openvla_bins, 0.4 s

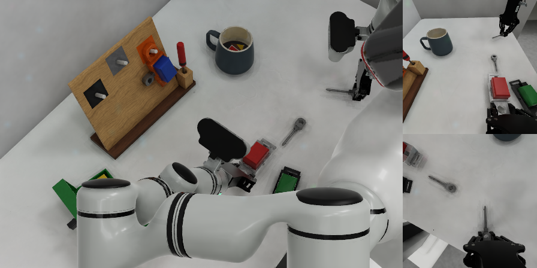R 348 -95 1253, 0 50 87, 16 -86 49, 20. L 83 80 1147, 36 2 93, 78 54 -31, 32. Camera 1079, 0 -50 -87

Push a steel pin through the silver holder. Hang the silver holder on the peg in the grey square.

108 148 111 124 134 144 36 127 99 126 128 128 128 81
